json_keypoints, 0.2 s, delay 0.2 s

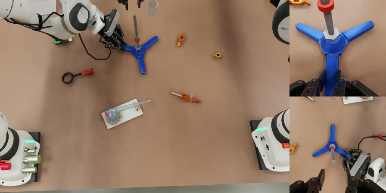R 459 18 312, -6 7 -100, -20 98 8, 45. L 468 83 17, -23 -55 -81, -93 38 0, 26. Camera -185 -6 1067, 34 0 -94, -5 -100 -2
{"right": {"points": [465.4, 9.4, 431.4, 465.4, -13.4, 309.3, 452.2, 49.7, 314.6]}, "left": {"points": [495.3, 148.5, 113.8, 446.7, 91.8, 17.1, 489.7, 74.3, 16.8]}}

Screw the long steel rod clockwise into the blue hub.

{"right": {"points": [441.3, 9.0, 427.6, 455.6, -19.1, 307.5, 425.3, 37.7, 307.8]}, "left": {"points": [495.4, 148.6, 113.8, 458.8, 86.8, 17.1, 477.7, 79.2, 17.0]}}
